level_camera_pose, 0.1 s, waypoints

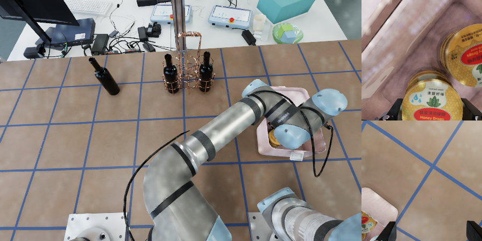R 631 559 130, 0 100 -1, 57 -1 -82, 88. L 388 731 237, -1 100 0, 57 0 -82, 72. Camera 789, -5 91 41, 100 5 0
R658640282500600499557499418088 L597683309499600500557500418072

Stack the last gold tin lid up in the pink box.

R658639283500600500557499418088 L597683309500600500557500418082
